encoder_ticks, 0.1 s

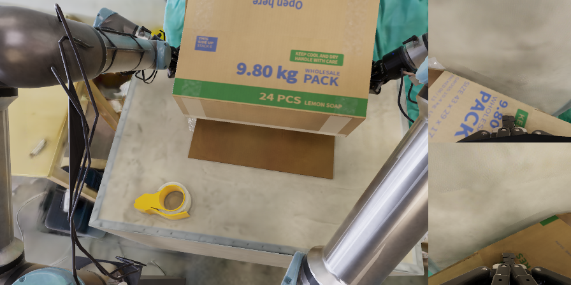R joints 63 -42 85 -104 -57 -118, 645 -291 89, -12 67 -73, -98 5 20, 0. L joints 88 -34 86 -132 -146 93, 668 176 86, -11 -83 -55, 99 -5 -12, 0. Camera 86 -29 889, 39 13 -91, 14 -99 -8
2767,1565,3020,863,1402,709,0,3055,1657,3021,550,384,3107,0

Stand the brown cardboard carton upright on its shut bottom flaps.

2755,1518,3086,733,1460,661,0,3046,1643,3051,364,375,3091,0
